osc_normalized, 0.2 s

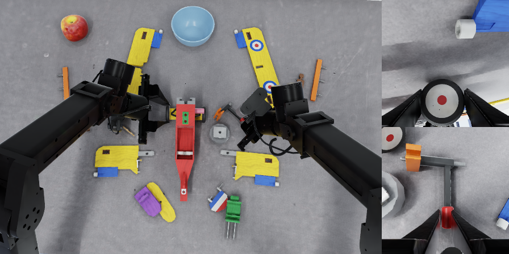R 419 -149 14, 34 40 -85, 72 -69 -4, 12. L 435 58 24, 13 -64 -76, 98 -1 18, 44. Camera 145 -8 766, 32 0 -95, 1 -100 0

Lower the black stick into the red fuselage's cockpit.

[-0.007, -0.005, 0.135, -0.004, 0.003, 0.000, 1.00, 0.000, 0.000, 0.000, 0.000, 0.000, 0.000, 0.31]
